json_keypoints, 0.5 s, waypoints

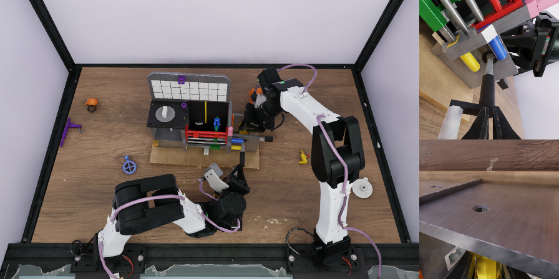R 396 -98 89, 5 45 -89, -9 -89 -45, 19. L 246 -70 96, 94 -31 -15, -1 -46 89, 3. Camera -178 25 979, 51 -1 -86, 0 -100 1
{"right": {"points": [390.0, -151.7, 196.3, 398.2, -80.8, 97.9, 394.7, -115.5, 80.3]}, "left": {"points": [133.6, -33.0, 113.1, 246.3, -75.0, 105.7, 246.6, -64.5, 85.5]}}

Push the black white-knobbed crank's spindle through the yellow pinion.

{"right": {"points": [390.0, -151.7, 196.4, 398.0, -81.8, 97.5, 394.7, -114.5, 80.9]}, "left": {"points": [129.0, -37.2, 108.8, 239.6, -83.8, 97.7, 240.1, -73.0, 78.8]}}
